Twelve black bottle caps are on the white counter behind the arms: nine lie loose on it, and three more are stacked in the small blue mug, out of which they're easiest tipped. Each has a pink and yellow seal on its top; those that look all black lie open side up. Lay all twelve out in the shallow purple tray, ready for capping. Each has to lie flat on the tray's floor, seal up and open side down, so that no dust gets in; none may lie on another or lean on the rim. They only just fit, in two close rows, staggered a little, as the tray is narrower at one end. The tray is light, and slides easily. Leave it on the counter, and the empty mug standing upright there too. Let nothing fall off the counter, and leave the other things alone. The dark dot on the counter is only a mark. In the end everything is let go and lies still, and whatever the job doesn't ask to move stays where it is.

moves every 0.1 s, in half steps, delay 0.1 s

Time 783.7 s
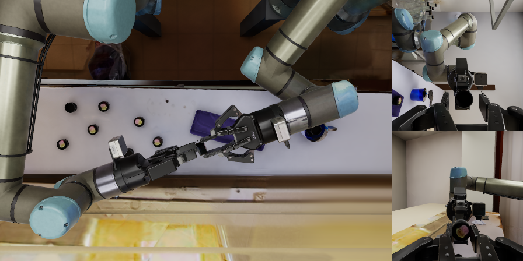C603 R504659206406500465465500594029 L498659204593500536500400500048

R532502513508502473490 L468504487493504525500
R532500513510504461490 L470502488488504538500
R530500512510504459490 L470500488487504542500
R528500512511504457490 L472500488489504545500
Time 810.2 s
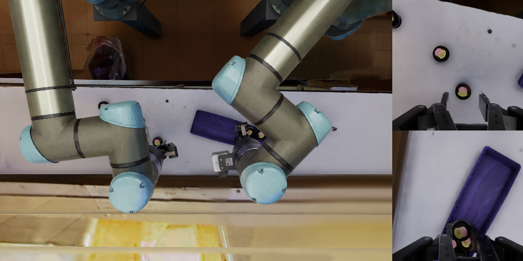C603 R529702200499600500482500598028 L470702194500600500598500518048

R502508500 L500510502
R504518501 L499520504
R504526501 L499528504
R502526500 L499528504
R507518495 L501528504
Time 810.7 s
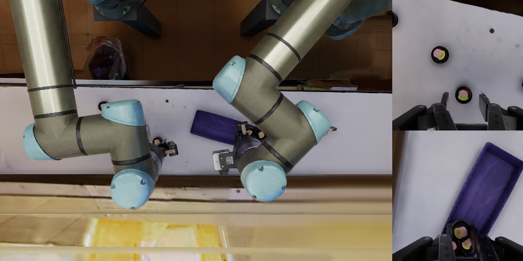C603 R530706200499600500482500598028 L470707195500600500598500518048

R514510493 L501526504
R512504492 L500516502500500500460
R505504497 L500506500500500500460
R500504500500500500514 L500500500500500500460
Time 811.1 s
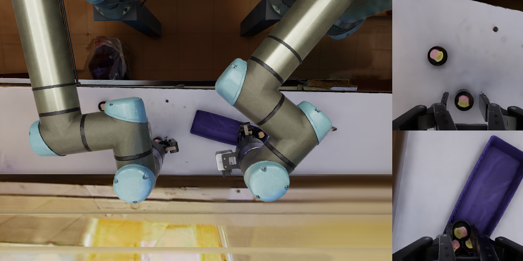C603 R532707199499600500482500598028 L470710195500600500598500518031

R500504500500500498509 L500500500500500500468
R500502500500500498511 L500500500500500500471
L500500500500500500471
R498486500500500500511 L500488500500500500471
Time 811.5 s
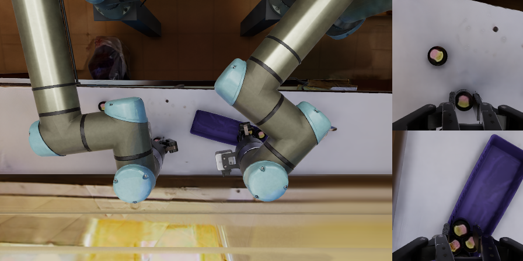C603 R532707199500600500482500598038 L470710195500600500598500518029

R498474500500500500509 L500476500
R536452505498502518540 L500452498
R575440513495504534539 L500440498
R605430517495504546537 L500430498
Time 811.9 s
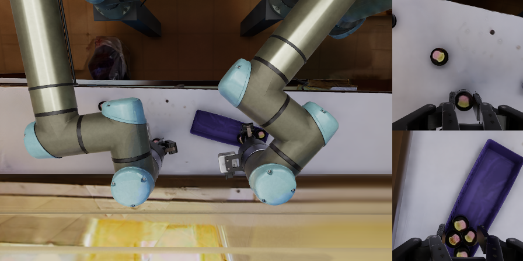C603 R538700200490600499483499599063 L470703195500600500598500518029

R603430517495506544524 L500432498
R601430516495506544512 L500430498
R603430517493506545500 L500432498
R565456511496502530500 L500456500
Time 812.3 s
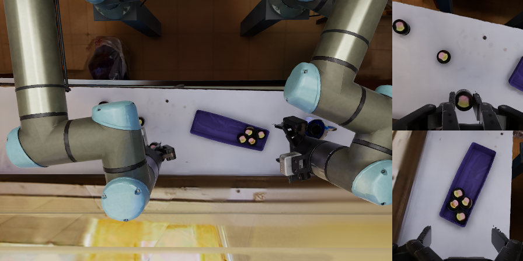C603 R556687203462593497487498599087 L470690195500600500598500518029

R527482506498500512500 L500482500
R498498502
hold
hold
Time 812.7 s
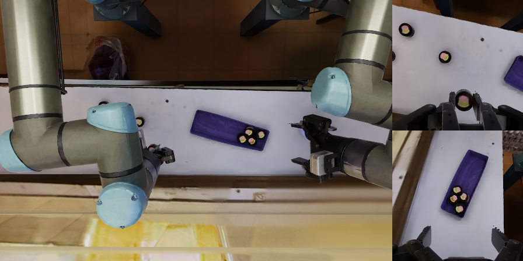C603 R560685203458590496487499599087 L470688195500600500598500518029

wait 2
R504504503502502502500
R513512507505506507500
R524524513509510514500
R535532519512514523500
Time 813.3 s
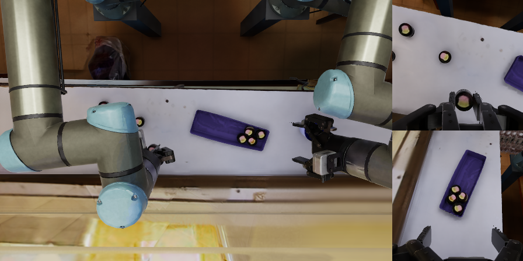C603 R562686204454589499490496599087 L470688195500600500598500518029

R540534522512514533500
R547530522508512540500
R552524517503508546500
R555516511496504548500
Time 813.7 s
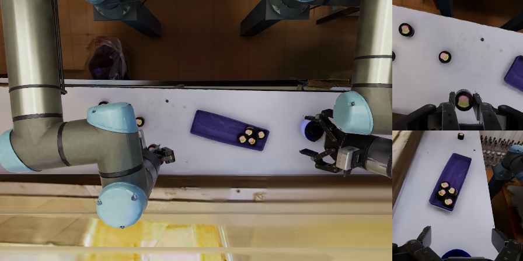C603 R570691208435575508500489599087 L470688195500600500598500518029

R558508504492498549500
R558502495488492547500
R555498491486488540500
R545496491486488530500
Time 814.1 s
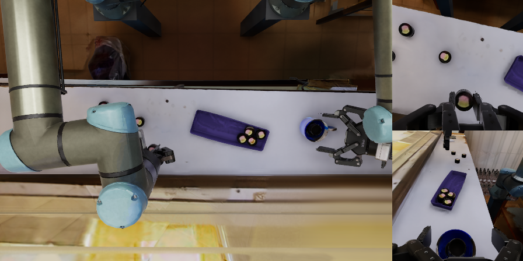C603 R580692208415553501499496600087 L470688195500600500598500518029

R530498494490492518500
R513500497496496507500
R502502498
hold
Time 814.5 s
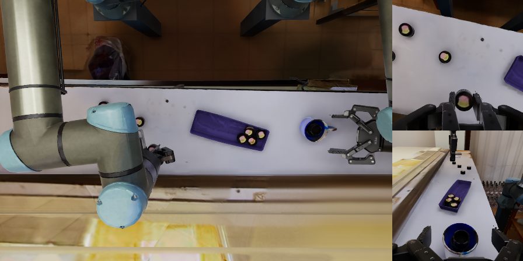C603 R584692207412547496495500600087 L470688195500600500598500518029

hold
hold
L525506499
L588520498
L672538506
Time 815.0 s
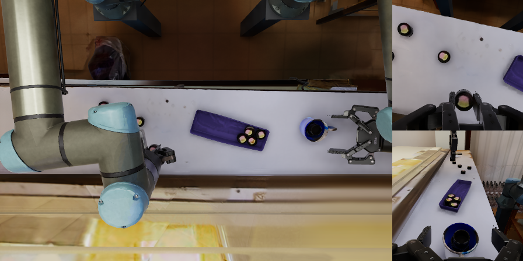C603 R584692207412547496495500600087 L475689195500600500598500518029

L738554526
L759562553
L734560566
L660542557
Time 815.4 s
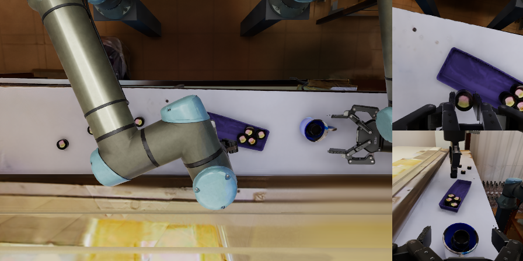C603 R584692207412547496495500600087 L519700203500600500598500519029

L574520529
L517504508
hold
hold
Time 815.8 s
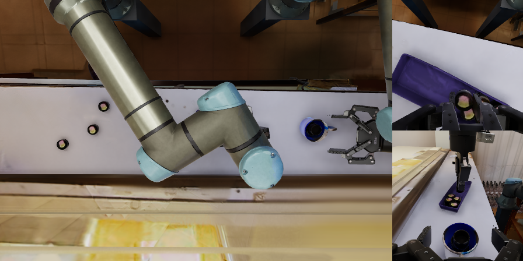C603 R584692207412547496495500600087 L528702206500600500598500518029

hold
L502508500
L504518501
L504526503
L502528502
L504520503
L507510504
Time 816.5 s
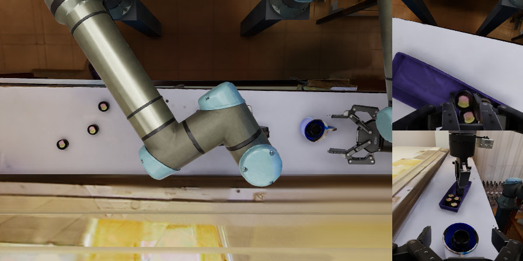C603 R584692207412547496495500600087 L528706206500600500598500518029

L505502503
L504502503
L500502500500500500514
L500502500500500500507
